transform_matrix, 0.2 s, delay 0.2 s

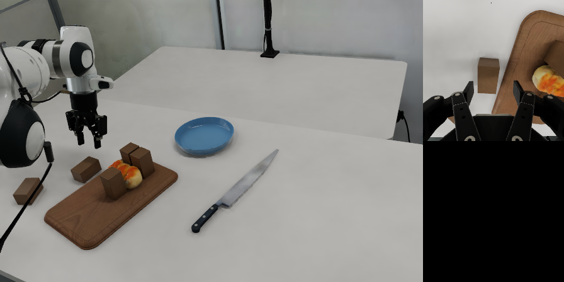R 601 286 97, -26 -3 -96, 7 -100 1, 64. Camera -18 -619 738, 67 49 -56, 51 -85 -12
matrix: 0.962 0.070 -0.263 0.601 0.065 -0.998 -0.026 0.286 -0.264 0.008 -0.964 0.097; gripper: 0.064

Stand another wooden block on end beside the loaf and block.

matrix: 0.961 -0.022 -0.276 0.603 -0.022 -1.000 0.004 0.295 -0.277 0.002 -0.961 0.069; gripper: 0.065
